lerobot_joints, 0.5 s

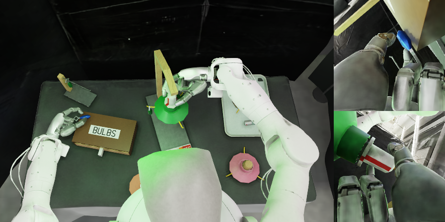R joints 80 -29 16 61 -64 49 30, 459 5 326, -71 63 -31, -70 -69 20, 46, tips -52 -67 200, -49 -123 200, -26 -78 97, -6 -80 91, 13 -86 81. L joints 20 -48 66 58 -71 8 22, 506 377 82, 40 -83 -38, 84 51 -21, 28, tips -45 78 195, -45 114 195, -25 79 97, -4 81 92, 15 86 82. Camera 48 38 1169, 40 -2 -92, -3 -100 0
{"right_j1.pos": 79.9, "right_j2.pos": -29.0, "right_j3.pos": 15.8, "right_j4.pos": 61.0, "right_j5.pos": -64.3, "right_j6.pos": 48.7, "right_j7.pos": 30.2, "right_grip.pos": 48, "right_thumb_x.pos": -52.5, "right_thumb_y.pos": -67.2, "right_thumb_z.pos": 199.9, "right_index_x.pos": -49.2, "right_index_y.pos": -122.7, "right_index_z.pos": 199.7, "right_middle_x.pos": -25.7, "right_middle_y.pos": -77.6, "right_middle_z.pos": 96.6, "right_ring_x.pos": -5.6, "right_ring_y.pos": -80.4, "right_ring_z.pos": 90.6, "right_little_x.pos": 13.1, "right_little_y.pos": -86.4, "right_little_z.pos": 80.6, "left_j1.pos": 19.9, "left_j2.pos": -47.9, "left_j3.pos": 65.6, "left_j4.pos": 58.4, "left_j5.pos": -70.7, "left_j6.pos": 7.9, "left_j7.pos": 21.8, "left_grip.pos": 29, "left_thumb_x.pos": -45.5, "left_thumb_y.pos": 78.2, "left_thumb_z.pos": 194.7, "left_index_x.pos": -44.7, "left_index_y.pos": 114.1, "left_index_z.pos": 194.8, "left_middle_x.pos": -24.9, "left_middle_y.pos": 78.6, "left_middle_z.pos": 97.2, "left_ring_x.pos": -3.9, "left_ring_y.pos": 80.8, "left_ring_z.pos": 92.5, "left_little_x.pos": 14.8, "left_little_y.pos": 85.6, "left_little_z.pos": 82.0}

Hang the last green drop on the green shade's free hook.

{"right_j1.pos": 79.9, "right_j2.pos": -29.0, "right_j3.pos": 15.8, "right_j4.pos": 61.0, "right_j5.pos": -64.3, "right_j6.pos": 48.7, "right_j7.pos": 30.2, "right_grip.pos": 51, "right_thumb_x.pos": -52.1, "right_thumb_y.pos": -68.0, "right_thumb_z.pos": 199.7, "right_index_x.pos": -49.1, "right_index_y.pos": -122.4, "right_index_z.pos": 199.6, "right_middle_x.pos": -25.6, "right_middle_y.pos": -77.5, "right_middle_z.pos": 96.7, "right_ring_x.pos": -5.6, "right_ring_y.pos": -80.4, "right_ring_z.pos": 90.6, "right_little_x.pos": 13.0, "right_little_y.pos": -86.5, "right_little_z.pos": 80.5, "left_j1.pos": 15.6, "left_j2.pos": -53.6, "left_j3.pos": 69.2, "left_j4.pos": 66.3, "left_j5.pos": -66.7, "left_j6.pos": 8.8, "left_j7.pos": 17.9, "left_grip.pos": 31, "left_thumb_x.pos": -45.0, "left_thumb_y.pos": 79.1, "left_thumb_z.pos": 194.3, "left_index_x.pos": -44.4, "left_index_y.pos": 113.3, "left_index_z.pos": 194.5, "left_middle_x.pos": -24.8, "left_middle_y.pos": 78.5, "left_middle_z.pos": 97.3, "left_ring_x.pos": -3.9, "left_ring_y.pos": 80.8, "left_ring_z.pos": 92.5, "left_little_x.pos": 14.7, "left_little_y.pos": 85.7, "left_little_z.pos": 81.8}
